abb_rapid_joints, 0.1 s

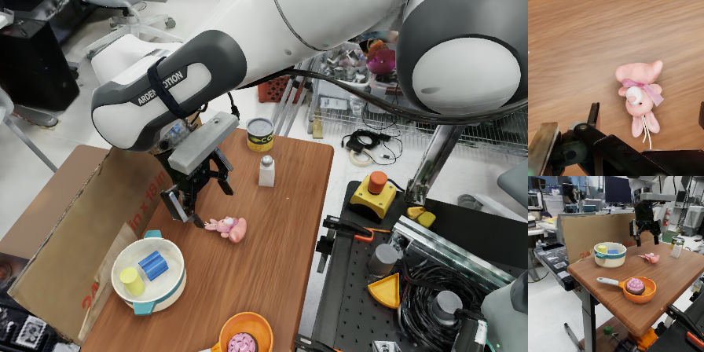R joints 3 43 -7 -87 9 101 4, 571 -10 64, -48 10 -87, 21 98 0, 88. Camera 334 362 683, 22 -60 -77, -94 -35 0
MoveAbsJ [2.5,43.0,-7.0,-86.9,8.6,101.1,4.5], vmax, fine, tool0;
g_MoveTo 88.2;

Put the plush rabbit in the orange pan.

MoveAbsJ [3.1,43.5,-6.9,-90.9,8.0,105.2,3.5], vmax, fine, tool0;
